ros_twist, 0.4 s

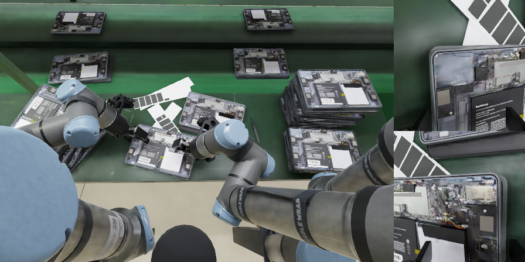R 316 26 33, 12 41 -91, -25 -87 -42, 88. L 371 209 33, -12 -41 -90, -26 -87 43, 88. Camera 79 4 767, 41 -2 -91, -2 -100 2

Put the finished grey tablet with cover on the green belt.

right_twist: {linear: {x: 0.001, y: 0.005, z: -0.002}, angular: {x: 0.00, y: 0.00, z: 0.00}}
right_gripper: {position: 0.088}
left_twist: {linear: {x: -0.002, y: -0.005, z: -0.002}, angular: {x: 0.00, y: 0.00, z: 0.00}}
left_gripper: {position: 0.088}
